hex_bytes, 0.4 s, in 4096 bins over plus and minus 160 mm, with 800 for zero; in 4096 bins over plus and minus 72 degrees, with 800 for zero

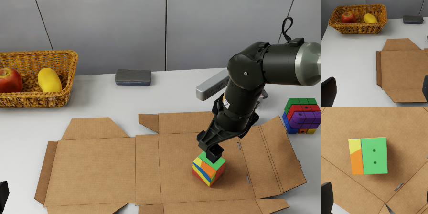R 131 519 359, -5 100 4, 74 1 68, 88. L -275 377 183, -8 50 86, 100 4 7, 100. Camera 652, 0 75 66, 100 0 0

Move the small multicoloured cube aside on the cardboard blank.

8197A08BD7F97D57D0203800800800800800800000
